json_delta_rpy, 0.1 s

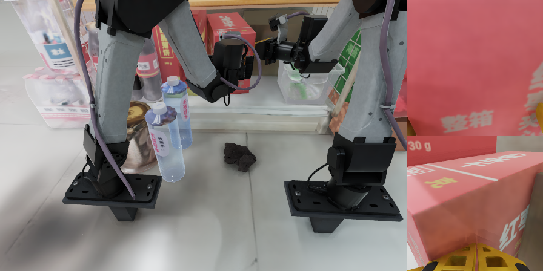R 465 -103 161, 59 80 -6, 80 -59 -2, 0. L 422 -16 133, 100 -3 -7, -3 -100 0, 94. Camera -264 5 410, 74 8 -67, 8 -100 -4

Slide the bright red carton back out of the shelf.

{"right": {"position": {"x": 1.6, "y": -4.2, "z": -1.0}, "rotation": {"roll": 0.0, "pitch": 0.5, "yaw": -0.7}}, "left": {"position": {"x": 0.1, "y": 5.2, "z": -1.9}, "rotation": {"roll": 0.3, "pitch": 0.1, "yaw": 0.8}}}
